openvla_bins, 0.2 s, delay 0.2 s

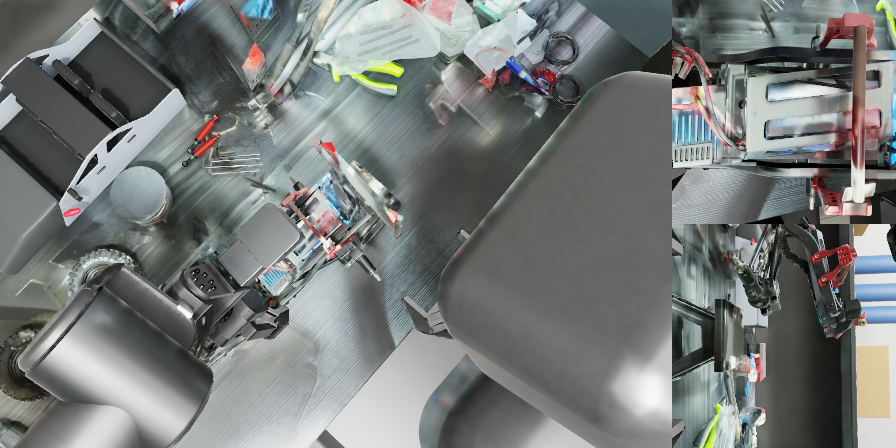R 113 44 804, -75 -65 12, 66 -74 15, 106. L -95 78 744, 25 -2 97, 67 73 -16, 76. Camera 898, 0 -19 -98

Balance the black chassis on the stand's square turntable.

128 128 128 128 128 128 254 135 122 127 127 128 126 84
